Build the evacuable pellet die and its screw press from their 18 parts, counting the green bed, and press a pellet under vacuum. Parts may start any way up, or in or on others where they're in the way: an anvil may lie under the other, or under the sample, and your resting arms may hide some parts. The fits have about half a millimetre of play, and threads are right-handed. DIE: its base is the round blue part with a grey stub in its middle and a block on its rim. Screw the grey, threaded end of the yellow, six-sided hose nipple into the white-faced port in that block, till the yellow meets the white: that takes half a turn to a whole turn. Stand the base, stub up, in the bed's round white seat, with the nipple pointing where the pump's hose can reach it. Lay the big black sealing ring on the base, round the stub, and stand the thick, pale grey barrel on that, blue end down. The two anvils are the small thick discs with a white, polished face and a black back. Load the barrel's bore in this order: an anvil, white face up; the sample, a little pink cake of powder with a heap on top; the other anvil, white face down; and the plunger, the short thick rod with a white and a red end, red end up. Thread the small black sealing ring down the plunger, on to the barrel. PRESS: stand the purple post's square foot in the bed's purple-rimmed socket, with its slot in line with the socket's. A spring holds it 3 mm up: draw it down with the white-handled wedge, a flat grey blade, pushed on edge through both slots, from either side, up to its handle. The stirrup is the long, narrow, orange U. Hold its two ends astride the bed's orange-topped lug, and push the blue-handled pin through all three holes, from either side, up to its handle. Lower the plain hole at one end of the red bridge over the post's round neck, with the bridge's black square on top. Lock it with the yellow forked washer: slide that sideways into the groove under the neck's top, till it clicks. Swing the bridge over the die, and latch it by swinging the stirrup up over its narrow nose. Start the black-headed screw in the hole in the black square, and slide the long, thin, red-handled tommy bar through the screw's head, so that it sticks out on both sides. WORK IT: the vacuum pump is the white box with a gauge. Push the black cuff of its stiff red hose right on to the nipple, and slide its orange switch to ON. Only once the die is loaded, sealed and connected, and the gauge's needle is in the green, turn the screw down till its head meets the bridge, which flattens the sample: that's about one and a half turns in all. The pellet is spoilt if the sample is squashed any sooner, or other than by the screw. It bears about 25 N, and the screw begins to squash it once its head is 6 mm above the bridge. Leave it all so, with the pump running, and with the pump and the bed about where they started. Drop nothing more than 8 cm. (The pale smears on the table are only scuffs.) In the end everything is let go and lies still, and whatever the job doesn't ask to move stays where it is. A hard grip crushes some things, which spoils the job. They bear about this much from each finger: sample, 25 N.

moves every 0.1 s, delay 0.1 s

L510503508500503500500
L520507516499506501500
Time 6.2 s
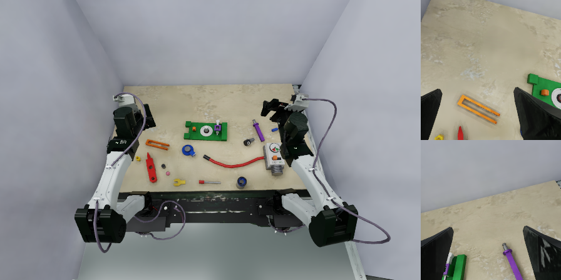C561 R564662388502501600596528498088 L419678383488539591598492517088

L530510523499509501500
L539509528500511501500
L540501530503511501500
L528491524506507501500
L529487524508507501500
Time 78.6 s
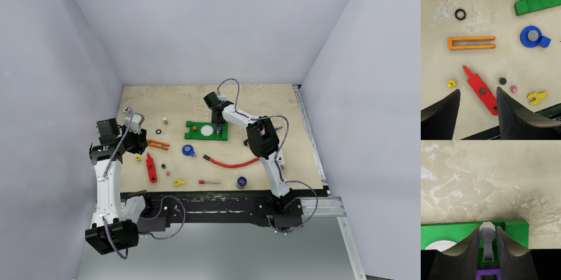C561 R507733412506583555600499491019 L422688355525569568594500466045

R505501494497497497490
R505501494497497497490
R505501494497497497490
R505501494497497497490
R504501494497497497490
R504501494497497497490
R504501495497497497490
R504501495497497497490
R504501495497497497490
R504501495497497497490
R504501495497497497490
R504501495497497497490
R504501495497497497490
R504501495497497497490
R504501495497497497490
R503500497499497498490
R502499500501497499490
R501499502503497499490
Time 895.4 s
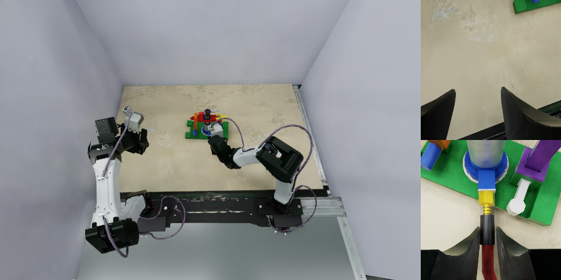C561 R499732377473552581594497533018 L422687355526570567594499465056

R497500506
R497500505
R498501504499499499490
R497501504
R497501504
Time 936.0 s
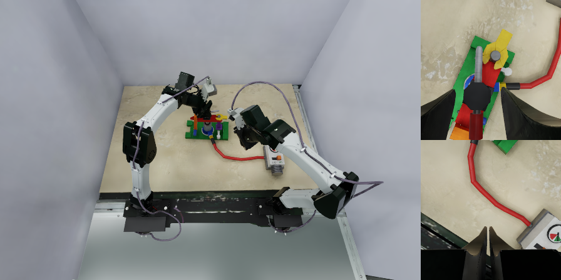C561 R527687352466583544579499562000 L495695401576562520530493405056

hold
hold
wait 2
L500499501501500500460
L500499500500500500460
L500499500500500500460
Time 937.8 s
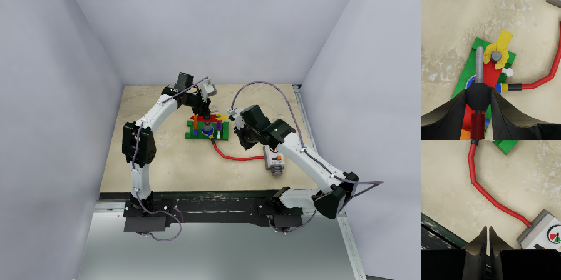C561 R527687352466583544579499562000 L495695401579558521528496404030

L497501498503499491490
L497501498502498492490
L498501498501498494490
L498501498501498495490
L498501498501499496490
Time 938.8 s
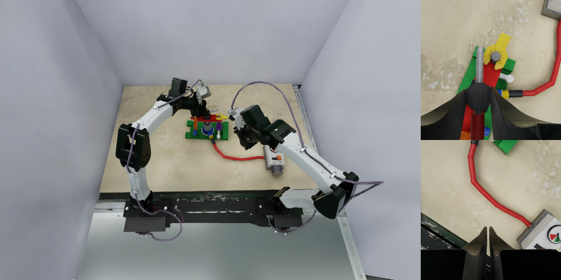C561 R527687352466583544579499562000 L494695401584549523528496404030

L499501498
L498501498
L499501498
L499501498
L499501498
L499501498
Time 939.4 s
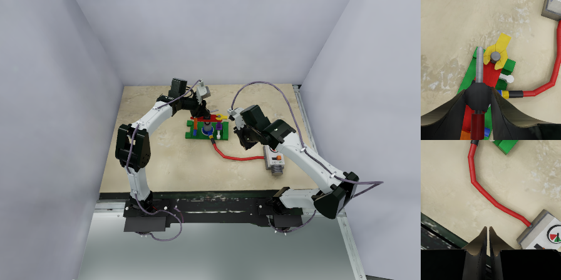C561 R527687352466583544579499562000 L494695401585548523528497404030

L499501498
L499501498
L499501498
L499501499
L499501499
L499501499
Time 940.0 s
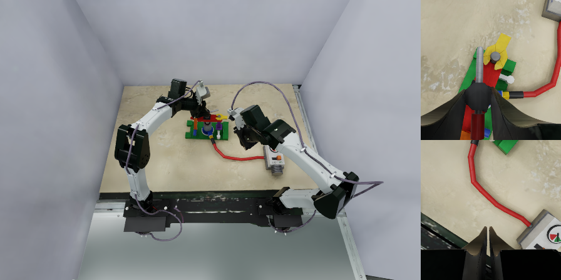C561 R527687352466583544579499562000 L494695401585547524528498404030

L499502499
L500502498500505500490
L501502498500511500490
L501502497500517500490
L502502498500521500490
L501503497500521500490
L501503496501520500490
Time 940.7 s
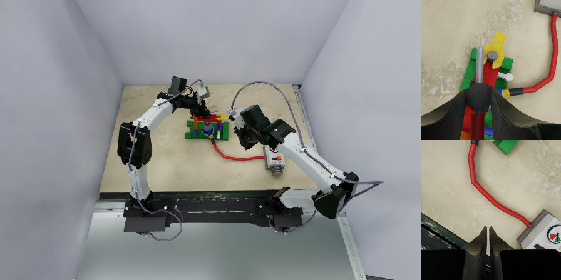C561 R527687352466583544579499562000 L494695401587547512515497401030

L500503496502517499490
L500502496501515499490
L500502496501512499490
L500502496500510499490
L500502497500509499490
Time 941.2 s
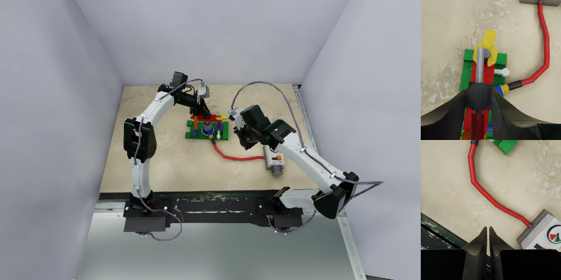C561 R527687352466583544579499562000 L494695400588548500500499400030

L500502497499508498490
L500502498499506498490
L500502498499506498490
L500502498499504498490
L500502498498504498490
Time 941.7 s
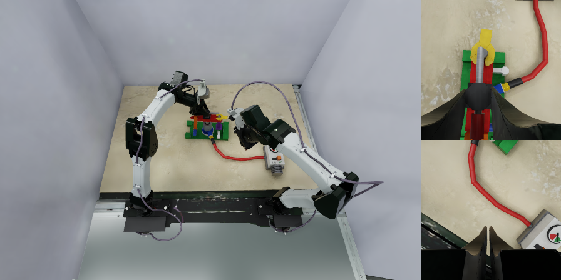C561 R527687352466583544579499562000 L494695400588548496495501400030

L500502498498503498490
L500502498498503498490
L500502499498503498490
L500502499497502498490
L500502499497502498490
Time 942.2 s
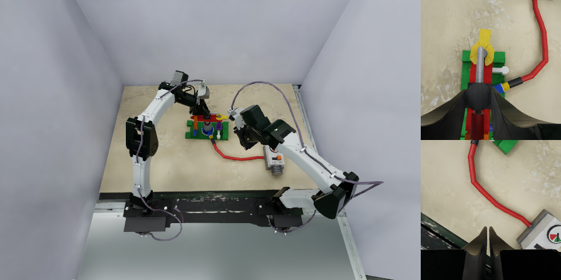C561 R527687352466583544579499562000 L494695400588548496495501400030

L500502499497502498490
L500502499497502498490
L500502499497502498490
L500502499497502498490
L500502499497502498490
L500502499498502499490
L500501499499501500521
L500500499500500501521
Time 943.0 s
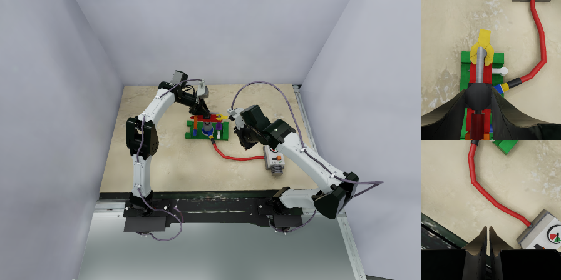C561 R527687352466583544579499562000 L494695400588546494493500400030

L501500499500500501520
hold
hold
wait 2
R494491506499496501500 L493491500501497501500
R487482512499492502500 L486481501501495501500
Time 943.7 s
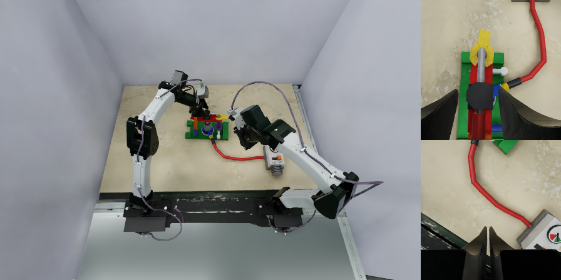C561 R527687352465583544578500562000 L494695400588546494493500400050

R478478523498487505500 L477472500501492502500
R472481529497483506500 L468463498501490502500
R475490523496483504500 L466459497502489503500
R476497521496481505500 L458459493501485505500
R476498520497480506500 L454466489499483507500
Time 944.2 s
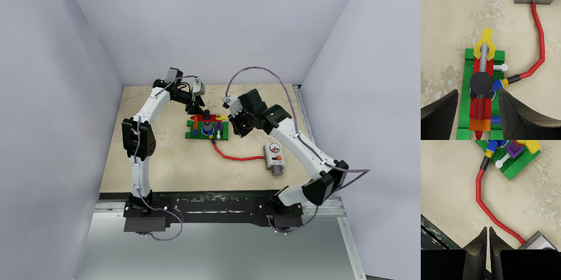C561 R518680364454580538568505573000 L488687401589546500500502400050

R477497522498480507500 L452476485496481508500
R477498527499480508540 L449484482495479509500
R476500528500480509540 L447489481494478510500
R477500526500481509540 L451492482494478510500
R478500529502480511515 L451491482495478509500
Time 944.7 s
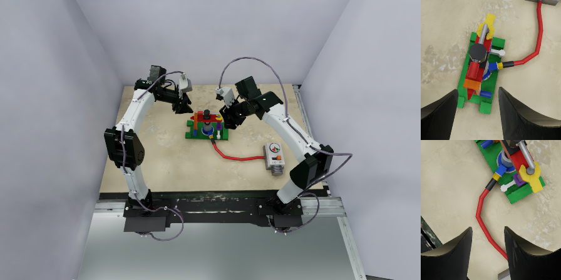C561 R512680375441576527552510585041 L473679396585551516518500402050

R477499531504480512512 L451494479495477509500
R480498529504481512506 L454496479495478509500
R481500531505481513500 L453497477495477509500
R482503533506481515500 L453498476496476508500
R484503529506483514500 L457502477495477507500
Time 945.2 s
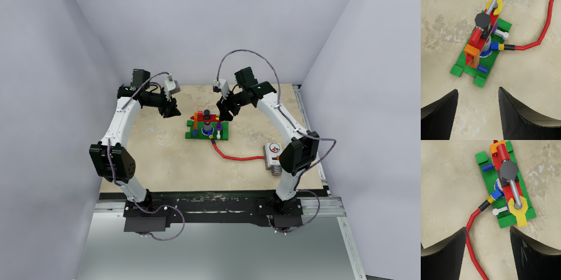C561 R506681388428567518534511594053 L459676388576557530538497408050

R485510526506484513500 L456504475496476507500
R486514522506485512500 L457504475496475507500
R487512517505487511500 L461506477496477507500
R485512514504490510500 L460506476497476507500
R484513511503492508500 L459509475497475507500
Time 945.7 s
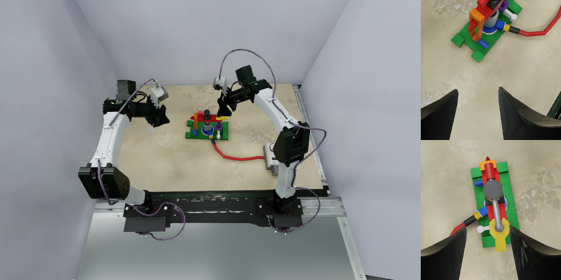C561 R503687396419558512520508598053 L447675378565562544558497419050

R485510507502493507500 L463513476496477506500
R484512503501494505500 L462513475497475506500
R485515500499495503500 L462514474497474506500
R486515498498496502500 L466515477497477505500
R485517495497496502500 L466514477497476505500
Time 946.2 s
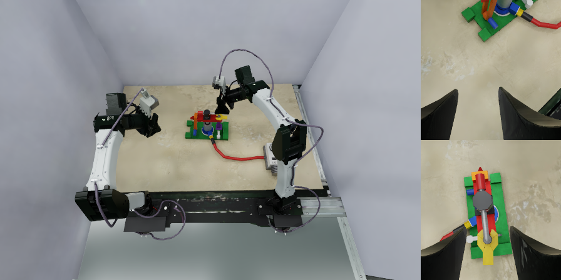C561 R500687401416553513517502599053 L436678367552566555575496434050

R485518494496496501500 L469515480498478504500
R487518493495496501500 L473517483497481504500
R488516494495497501500 L475515485498482504500
R489515494495497501500 L477513488498483504500
R490514494495497501500 L479513489498485504500
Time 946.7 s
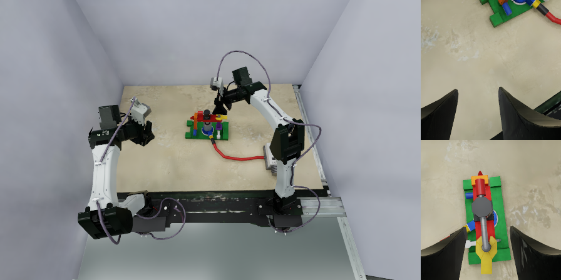C561 R498688401416552513515501599053 L430681361542567561584497447050

R490516493494497501500 L480513490498485504500
R490516493494498500500 L481512492499486503500
R490516493494498500500 L483512493499487503500
R491515492494498500500 L483511493499487503500
R492515492494498500500 L483510494499488504500
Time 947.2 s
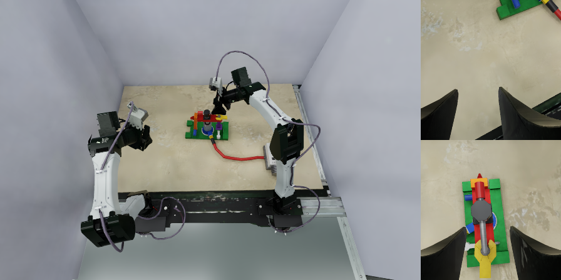C561 R497689401415552512514500599053 L427683357536568564589497454050

R494516493493498500500 L484510495499489503500
R494516493493498500500 L484510495499489503500
R494515493493498500500 L485510496499490503500
R494515493493498500500 L486509496499490503500
R495514493494498500500 L486508498500491503500
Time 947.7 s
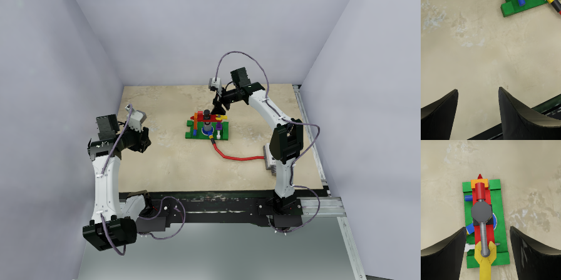C561 R496689401415552512514500599053 L426684356533568565591497458050

R495513492494498500500 L487508498500491503500
R495513492494498500500 L487508499500492503500
R494513492494498500500 L488507500500493503500
R494513492494498500500 L488506500500493503500
R495513492494498500500 L489506500500493503500
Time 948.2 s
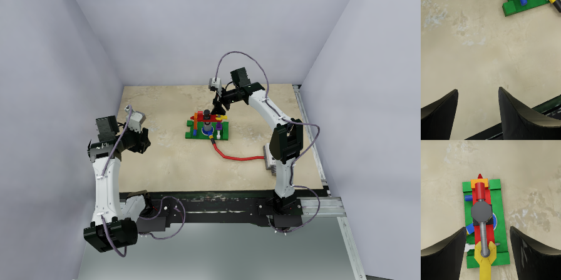C561 R496689401415552512514500599053 L425685355532568566591497459050

R495513492494498500500 L489506500499493503500
R495513492494498500500 L489507500499493503500
R495513492494498500500 L489506500500493503500
R495513492494498500500 L488507500500493503500
R495512493494498500500 L489507500499493503500
R495510494494499500500 L489506500500493503500
R497506495496499500500 L489507500500493503500
R499501496 L489507500500493503500
R500499496 L489507500499493503500
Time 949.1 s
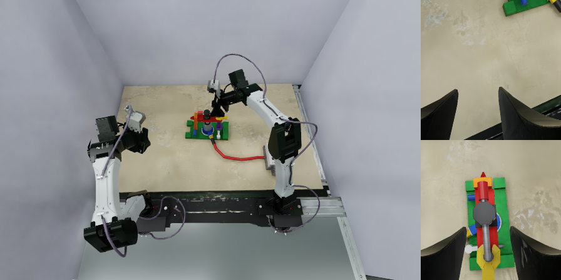C561 R495693400416553509513504599053 L425685355532568566591497459050

R500499496 L489506500499493503500
R500499496 L488506500500493503500
R500500496 L488506500500493503500
R500499496 L489506500500493503500
R500500496 L489506500500493503500
R500500497 L489506500499493503500
R500500497 L489506500500493503500
R500500497 L489506500500493503500
R500500497 L489506500500493503500
R495502497499499500500 L489506500500493503500
R491504498501498501500 L489506500500493503500
R491505498 L490505500499494503500
R490506500502497501500 L492503501500496502500
R491506503503497501500 L495501502
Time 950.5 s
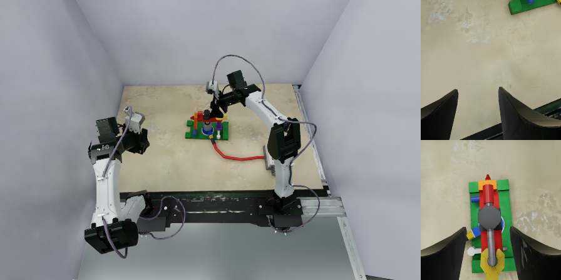C561 R493694398415553507511505599053 L423686355527569567593499464050

R493504505503498501500 L497501501
R492501505504498501500 L498501501
R492498506506498501500 L499502500
R492497506506497502500 L499502500
R492497507507497502500 L499502500
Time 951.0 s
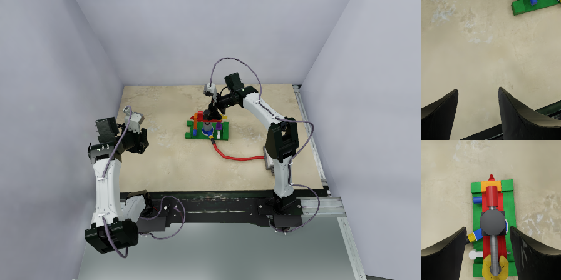C561 R491696398415553505509506599053 L423686355527569567593499464050

R493497507506498501500
R493496508507498501500
R494494507506498502500
R495493508507499502500
R497492509506499502500
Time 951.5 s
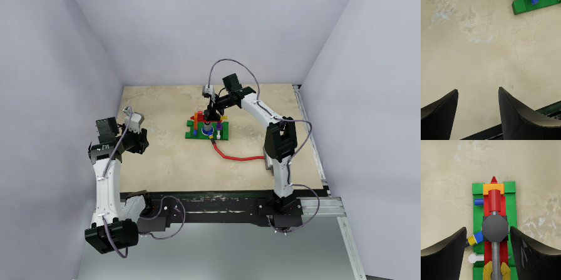C561 R490698397415553503508506600053 L423686355526569567593499464050

R497492508506499502500
R498493507506499501500
R498493507506499501500
R498493507506499501500
R498493507505499501500
R498493507505499501500
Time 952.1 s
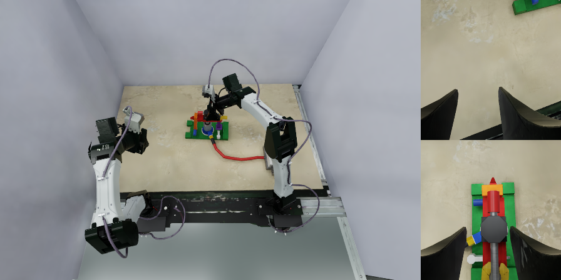C561 R489698398415553504507505600053 L423686355526569567593499464050

R498493507505500501500
R498493507505500501500
R498492506504500501500
R498492506504500501500
R498492506504500501500
R498492506504500501500
R498492506504500501500
R498493506504500501500
R498493506504500501500
R499496504503500501500
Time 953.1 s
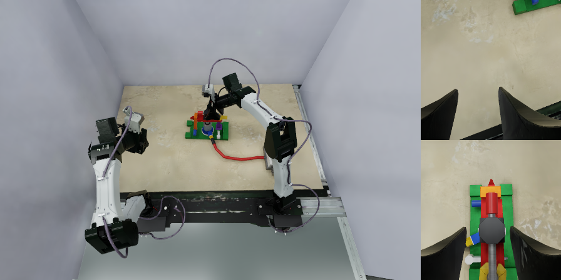C561 R489697398415552504507503600053 L423686355526569567593499465050

R499497504
R499497503
R500498503
R500498503
R500498503
R500498503
R500498503
R500498503
R500498502
R500499502
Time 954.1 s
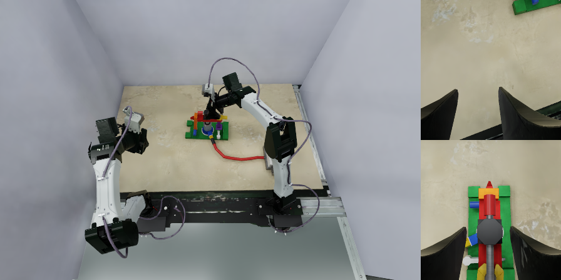C561 R489696399414552505507501600053 L423686355526569567593499465050

hold
hold
R500499501501500500460
R500499501501500500460
R500499501500500500460
R500500500500500500470
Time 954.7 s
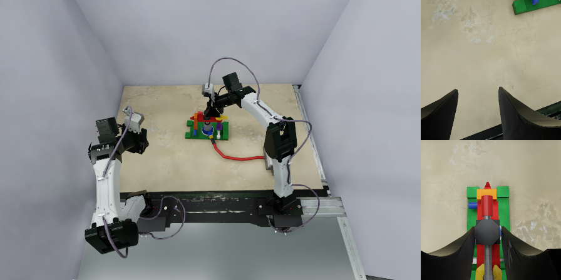C561 R489696399414551505507500600030 L423686355526569567593499465050

R500499500500500500470
R500499500500500500470
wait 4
R501500501500506500490
R502500501500512500490
R502500502501520500490
R503500501501526499490
R503500502501530499490
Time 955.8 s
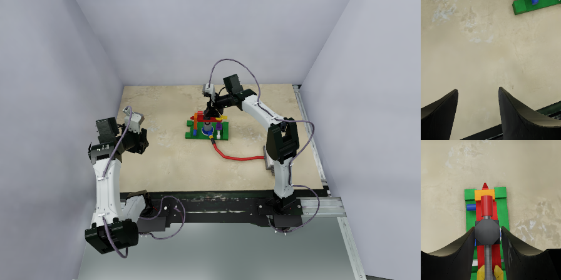C561 R489696399415550515517499599030 L423686355526569567593499465050

R503500504500532499490
R504500504499533500490
R504500504499533500490
R505500504500534500490
R505500503500534501490
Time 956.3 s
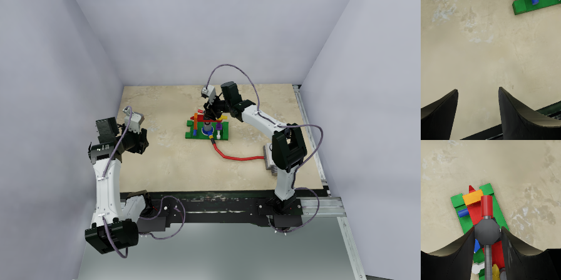C561 R489696400425551542548497588030 L423686355526569567593499465050

R506500503500534501490
R506500503501534502490
R507500503501534502490
R507500502501534502490
R508500502501534503490
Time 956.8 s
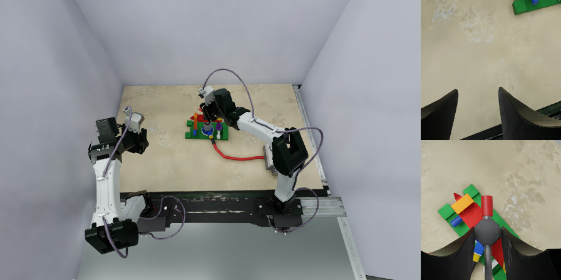C561 R489696401446552566575494566030 L423686355526569567593499465050

R508500501502534503490
R508500502502534504490
R508501502502534504490
R508501503502534503490
R508500503502534503490
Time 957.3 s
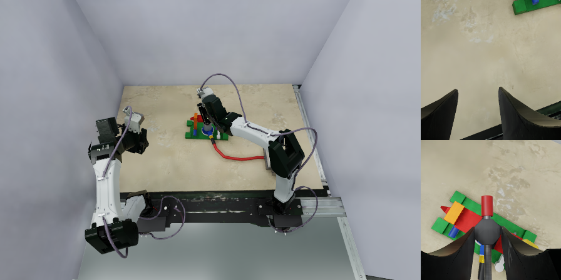C561 R489697401470551581592493538030 L423686355526569567593499465050

R508500502502534503490
R508500501502534503490
R508500500503534503490
R508501500503534503490
R508501499504533503490
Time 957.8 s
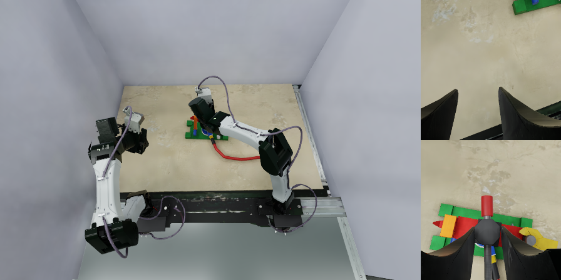C561 R490696402501550587600491504030 L423686355526569567593499465050

R508501499504532503490
R508501497504528503490
R508501497504525503490
R507501496504520503490
R506501496504518502490
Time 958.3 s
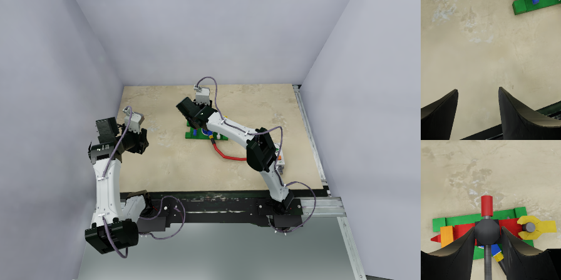C561 R491697402525550583597491476030 L423686355526569567593499465050

R506501496505515502490
R506501496505513501490
R505501496505510501490
R505500497504509500490
R504501497504508499490
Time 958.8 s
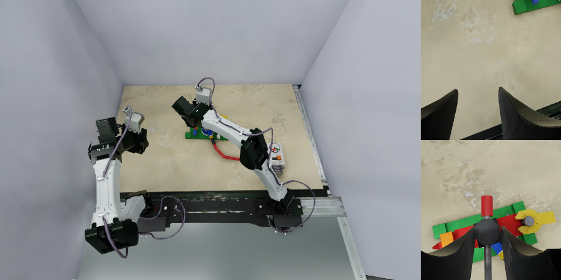C561 R491697402532550581594495466030 L423686355526569567593499465050

R504501497504507498490
R504501497504506498490
R504500497504504498490
R504500498503504498490
R504500498503503498490
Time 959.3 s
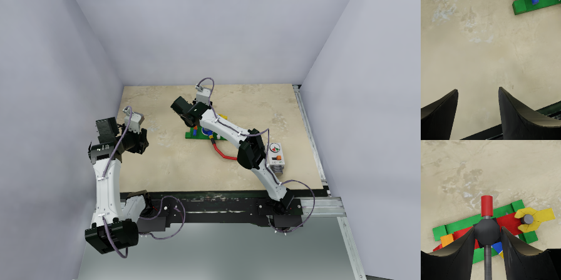C561 R491697402535549580593495463030 L423686355526569567593499465050

R503500498503503498490
R503500498503503498490
R503500498503503498490
R503500498503503498490
R503500498503503498490
R503500498503503498490
R503501498503503498490
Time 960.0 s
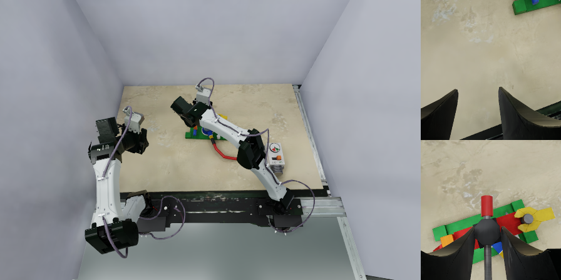C561 R491697402535549580592495462030 L423686355526569567593499465050

R503500498503502497490
R503500498503502497490
R502500499502501498520
R501500499500500499520
R501500499500500499520
